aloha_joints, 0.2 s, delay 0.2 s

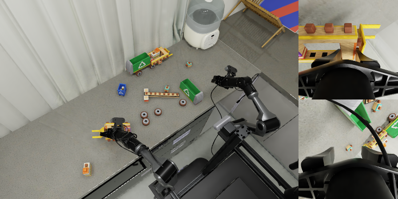R joints -18 57 -55 15 55 28, 266 -334 205, 70 5 -71, 52 65 55, 57. L joints 10 82 -57 8 20 35, 402 389 149, 75 12 -65, 30 82 49, 31. Camera -135 486 1302, 43 -30 -85, -58 -81 0
[0.177, 1.435, -0.987, 0.133, 0.347, 0.608, 0.37, -0.310, 0.993, -0.957, 0.266, 0.951, 0.486, 0.67]

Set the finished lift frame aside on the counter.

[0.253, 1.593, -1.148, 0.140, 0.568, 0.472, 0.00, -0.361, 1.039, -0.957, 0.076, 0.858, 0.320, 0.68]
